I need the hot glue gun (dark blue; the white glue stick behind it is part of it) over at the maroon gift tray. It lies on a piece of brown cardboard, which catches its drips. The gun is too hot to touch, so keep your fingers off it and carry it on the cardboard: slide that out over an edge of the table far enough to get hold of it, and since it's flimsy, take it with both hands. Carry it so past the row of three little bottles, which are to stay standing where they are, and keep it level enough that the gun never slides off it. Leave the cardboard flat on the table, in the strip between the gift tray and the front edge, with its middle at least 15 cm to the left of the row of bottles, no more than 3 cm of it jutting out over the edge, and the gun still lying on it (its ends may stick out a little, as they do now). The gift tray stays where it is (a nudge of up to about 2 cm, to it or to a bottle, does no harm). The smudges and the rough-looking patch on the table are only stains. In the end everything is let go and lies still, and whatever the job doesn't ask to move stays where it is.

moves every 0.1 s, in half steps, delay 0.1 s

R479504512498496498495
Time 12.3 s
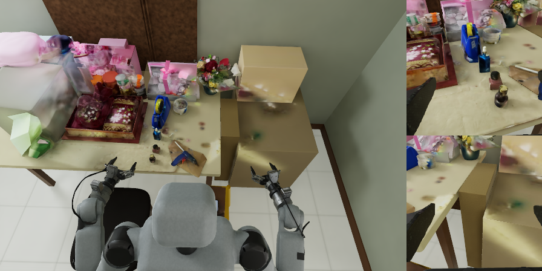C556 R575772396477528593597501524101e585778240 L409771400527527593596499472100e399782245

R460508525494492497495
R430512543493484495488e577480554
R412514554491480492491e601470577
R394524561488476489484
R389526566488476489489
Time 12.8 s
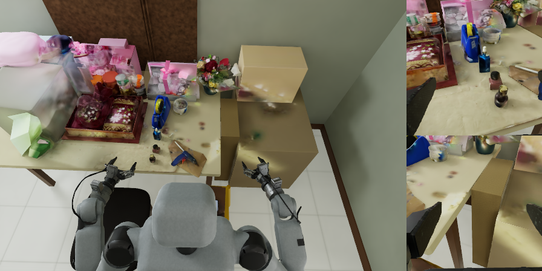C556 R561776405469535588594498534088e597775252 L409771400527527593596499472100e399782245

R387522570488476489483e585468647
R387524570488476489488e577458658
R391528568486476487482
R391530568486476489488
R392524573490476490483
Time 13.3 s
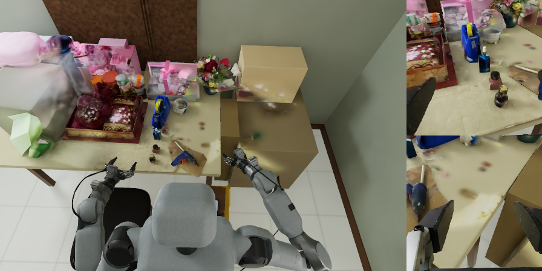C556 R533782422456548576585495553063e613769288 L409771400527527593596499472100e399782245

R398528572488476488488
R396532571486476487483e492428666
R400530574488478488488
R400534574488478488483
R400538572488478488488e436442640
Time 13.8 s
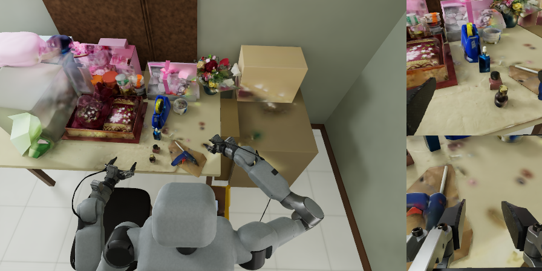C556 R503791440445561557569495572037e608756330 L409771400527527593596499472100e399782245

R406542575489478486483
R406544575488478488488
R410554574488480488483
R416560573488480488488e382450601
R433564560488484489489e391450580
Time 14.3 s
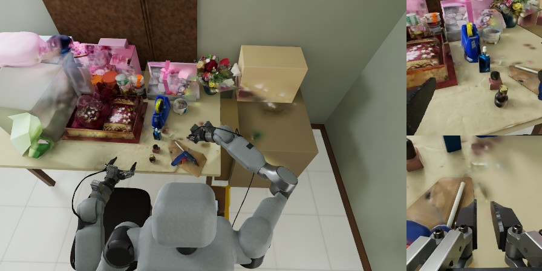C556 R476802455440571537551498586012e586747358 L409771400527527593596499472100e399782245

R458564557490488488495
R484558538494492491492
R498548522497494493495
R508526512
R503508507
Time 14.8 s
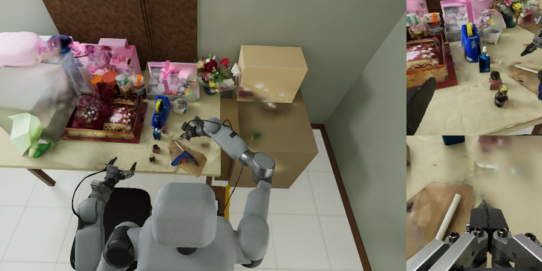C556 R469814462442576529544500590000e569742369 L409771400527527593596499472100e399782245

hold
hold
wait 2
R500506498
R503512496
R503514494
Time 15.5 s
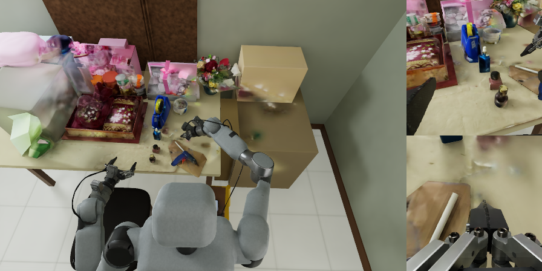C556 R469814463442576529544500590000e568742369 L409771400527527593596499472100e399782245

R505516495
R503516496e500490502
R502514498e499486504
R506516501
R504514503
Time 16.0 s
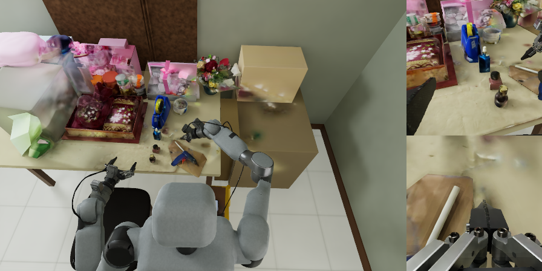C556 R470818462442576528544500590000e568741369 L409771400527527593596499472100e399782245

R500514500
R500516498
R500516498
R500516498e495492503
R500516498e493490505
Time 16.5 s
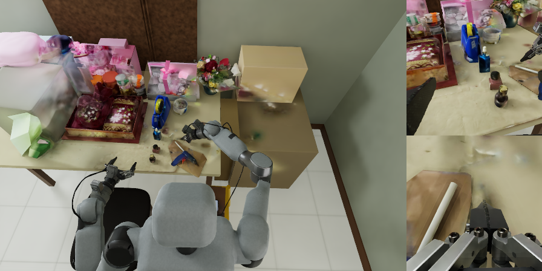C556 R470821461442576528544500590000e567742369 L409771400527527593596499472100e399782245

R504516501
R504512503
R502514502
R500518498
R500516498
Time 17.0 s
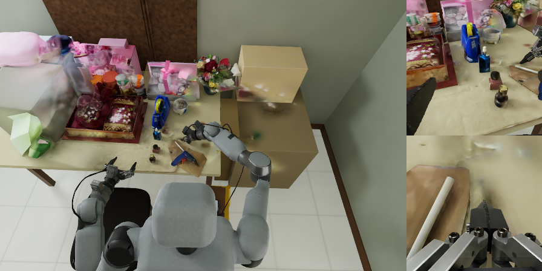C556 R470823462442576529544499590000e566741370 L409771400527527593596499472100e399782245

R501514496
R500500500500500500500
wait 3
R499506494
R496510489
R492510476500496500500
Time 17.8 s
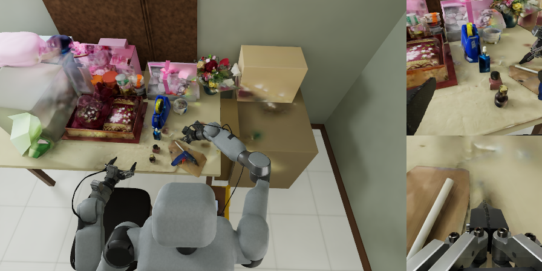C556 R469823462442576530544499590000e567742369 L409771400527527593596499472100e399782245

R489510461498492500500
R488510449498488500500
R485510440496484499500
R484510436496482497500
R484510436498480498500
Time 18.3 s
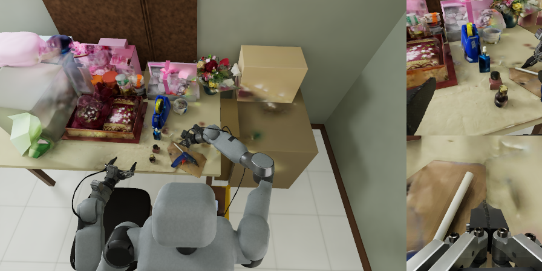C556 R466823452439576524535499594000e570741368 L409771400527527593596499472100e399782245

R484510436498480500500
R486508438496480499500
R488508447496482497500
R492510458498486498500
R497502483498492498500
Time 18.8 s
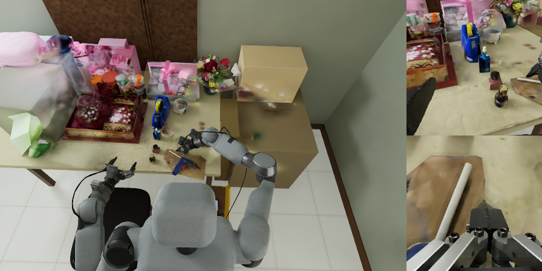C556 R463823441437576514520499598000e572739368 L409771400527527593596499472100e399782245

R500494502
R502494509
R503496507
hold
hold
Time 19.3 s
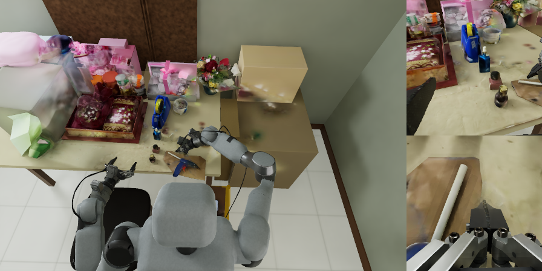C556 R463823440437577512519500598000e572739368 L409771400527527593596499472100e399782244

R503484507497506506514 L515510495496500491500
R502466511492510511506 L531518490493502482500
R513442505486516520505 L552530484490504469489e506486479
R524426494482522527500 L565540480485504460489e503480472
R542430472477528534500 L578554475482504458483
R548440444474530538500 L585554474480506455489
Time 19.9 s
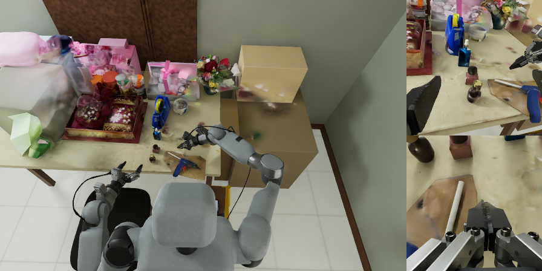C556 R468808441426565514533518593004e584741361 L422779397536527589591471472088e402781241

R551458424472532539506 L586554476481506451485e518492479
R551468416472532541506 L581554479481504451490e504484478
R548478410471532543508 L584564476479504453485
R550486410471534543505 L586560478479506451489
R551496408469536545506 L585560482479504449485e505498495
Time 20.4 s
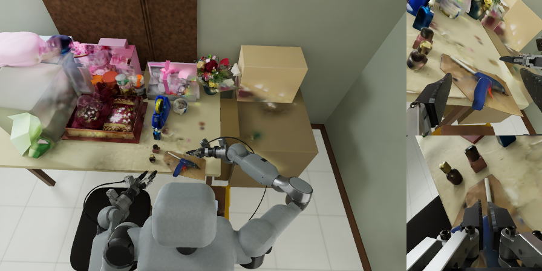C556 R483801423412540527546554570012e608749337 L444791391551523583568431476066e408781237

R551502406467536544500 L582560486481504451490e488494500
R551512406467536544507 L587568482479508453485
R551516408467536544505 L584566486479506451489
R550528410466536546507 L583562494481504451484e504520521
R549536414466538546505e517516414 L584564498481504451489e490520531
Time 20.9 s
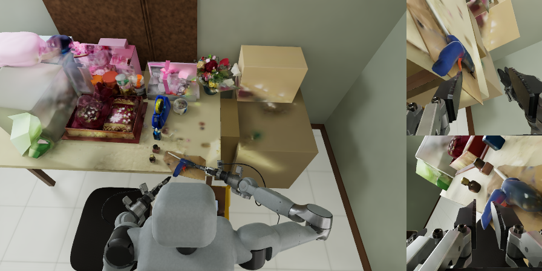C556 R497802405413516547537584539020e620752313 L462803388561512579535407487048e411783239

R546558419464538548507e502532425 L583570504479508453485
R542568429464540548505 L581570512479508453490
R526578458468534541505 L567560523487502471493e504536554
R510580478471530535500 L554556527494500489500e483526554
R504560499484518519500 L537540521
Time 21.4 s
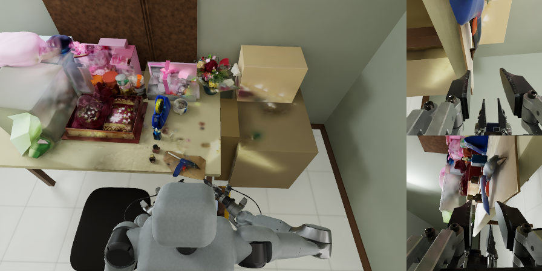C556 R506816390430500571505600505028e619760298 L480818391565501576501400500031e413791248

R499544504493506505500 L523528519
R504520511 L508512514e486506522
R501506506 L505504505e485502513
hold
hold
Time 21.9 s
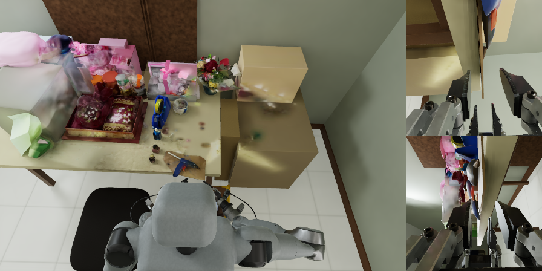C556 R506823390434500575500600500029e615766298 L484822394566501575500400500031e410793254

hold
hold
hold
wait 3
R497500514 L505500515500500500495
R495500527 L513500529500500500495
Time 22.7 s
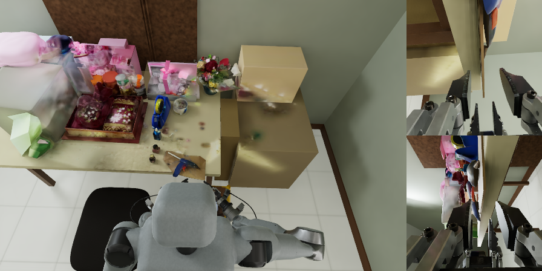C556 R506823391434501575500600499029e615767298 L484823395566501575501400500030e410793255

R493498537502500500492 L517498536500500498492
R493498535502500500492 L519496536500500498494e497514538
R495500526500500500493 L515498525500500498495e488508532
R497500516 L512500512
R499500506500500500479 L506504503500500500479
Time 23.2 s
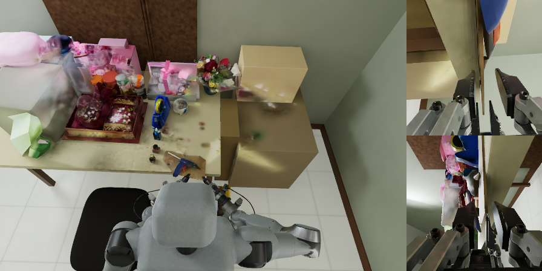C556 R504823398434500575500600500021e613769301 L487822402566500575500400500021e409796262

R500500502500500500479 L502500502500500500479
R500500500500500500488 L502500500500500500487
hold
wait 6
R504484499 L504482501
R508468500 L508466500
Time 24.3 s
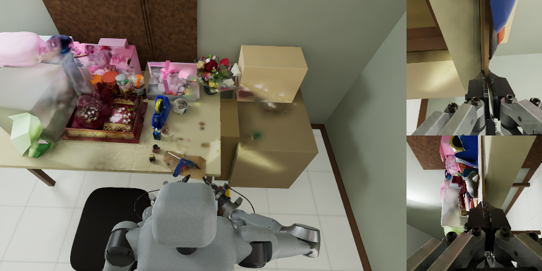C556 R505823399434500575500600499003e614768301 L488823402566500575501400500003e409796262

R512434500502498500498 L514434501
R516412501 L516410501500498498498
R520382504502496500498 L520378502502496498498
R520364504 L520360500502494498498
R479368504504496501498e522456482 L479366502505496497498e479488492
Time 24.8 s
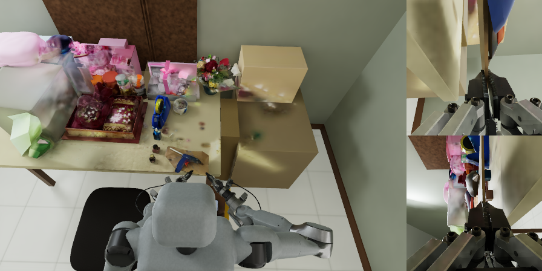C556 R510802399433502574501600498003e620758300 L493802402565502576502400502003e408795259

R436384504e501500496 L438382502505496497498e456480494
R398432502502496502498 L398430502
R375468502 L375466502504496501498
R365492502500496502498 L365492502
R367496503 L367496503500496502498
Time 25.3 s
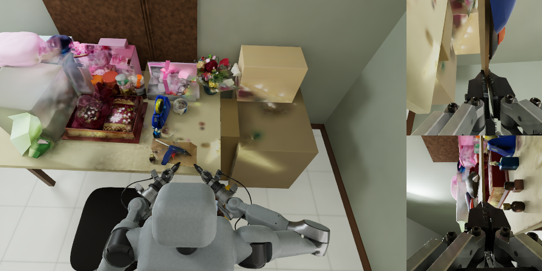C556 R485787401431501572501600500003e613766304 L468787404562500578499400500003e397788256

R367498503500494502498e409602539 L367498503
R365500502e400596533 L365498502e424436491
R367502503 L365500502502498502498e417428496
R367502503500496502498 L367502503
R367502503 L367502503500496502498
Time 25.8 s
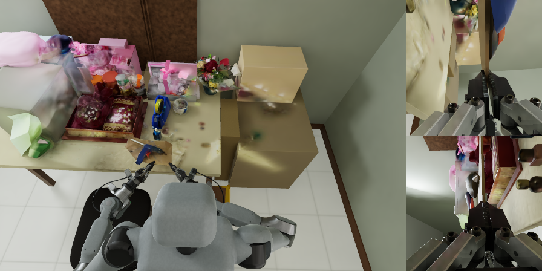C556 R452786402429500570500600500003e589787315 L435786405560500580500400500003e381774254

R367502505500496498498e379556525 L365502502e438430506
R367502505500496498498e373552516 L365500502500496502498e430422513
R369506505498496502498 L367504503
R373524504 L371524503498496502498
R377540504500496500498 L375540504e461460535
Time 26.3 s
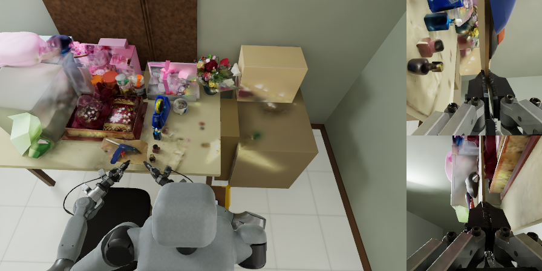C556 R419787404427500568500600499003e561798321 L402787405558500582500400500003e370763257

R418584504 L416582504e467478544
R456620504500496498498 L455618501498498502498
R486634499 L486632499
R496618501498498498498e479512473 L496616501498496498498e506534540
R502590502 L500586502e497516538
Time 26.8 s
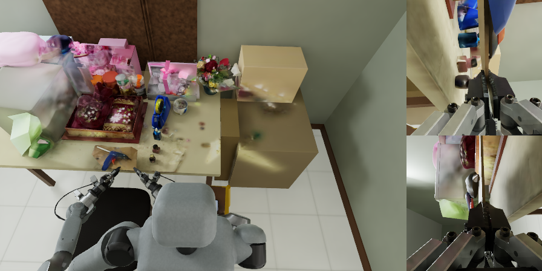C556 R408809405425500566499600500003e547800321 L391808406556500583501400499003e368764265

R502572500500498498498 L500570500
R499544504 L499542504
R499532506 L498528508e491496525
R500518508 L500516510e483484525
R500510510 L500510510
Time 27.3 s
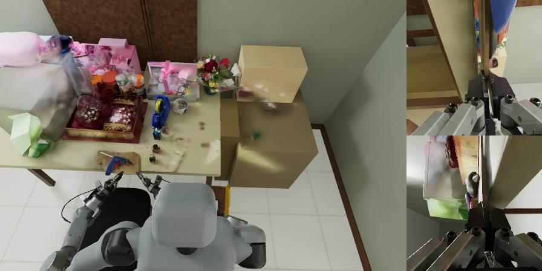C556 R408823406424500565500600500003e544801319 L391823407556500583500400500003e368768273

R499504506e501494516 L498500508
Re503494515 Le493490505
Le491490502
hold
hold
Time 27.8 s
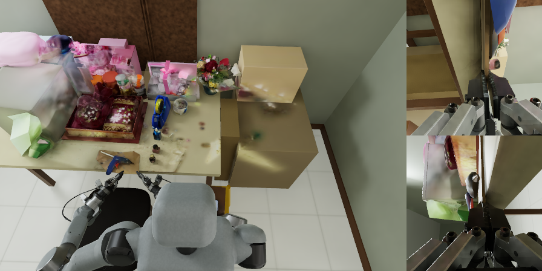C556 R408823407424500565500600500003e544801320 L391823408556500583500400500003e366766275

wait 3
R500500498500500500518 L500498500500498500518
R500500498500500500518 L500498498500498500518
R503500496500500500530 L499498496500500500530e484478507
R505500495500500500519 L495500493500500500520e481472513
R510500478500500500522e520498502 L492504476498500502522
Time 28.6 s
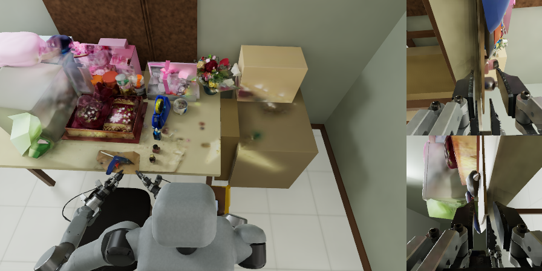C556 R408823406424500565500600500032e546801320 L390822407555499583500400499032e364763275

R516500462500500500513e530500494 L490506459498500502513
R521500445500500500513 L483506440500500500513
R526498438498500500507 L479504431500500500507
R519502443 L481508441e481456492
R514498460 L486504458e481460502
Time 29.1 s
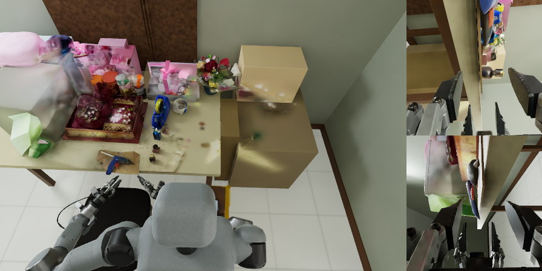C556 R413823396424500565501600500049e552801317 L387822396555499583500400499049e361757273

R506498481 L496504477
R503502493 L502506490
hold
hold
hold
